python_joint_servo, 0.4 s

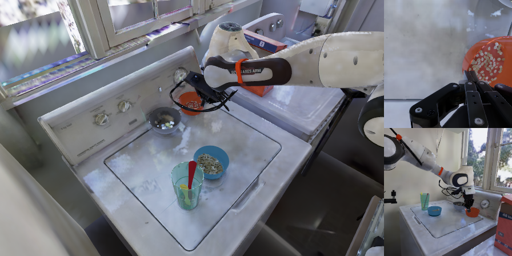R joints 9 39 -15 -79 14 130 71, 785 -12 58, 22 4 -97, 96 16 22, 3. Camera 321 531 660, 48 -49 -72, -71 -70 0
arm.servo_j([0.164, 0.676, -0.253, -1.373, 0.239, 2.261, 1.240])
arm.gripper.move(0.003)

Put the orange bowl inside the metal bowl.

arm.servo_j([0.197, 0.589, -0.267, -1.316, 0.207, 2.108, 1.281])
arm.gripper.move(0.000)
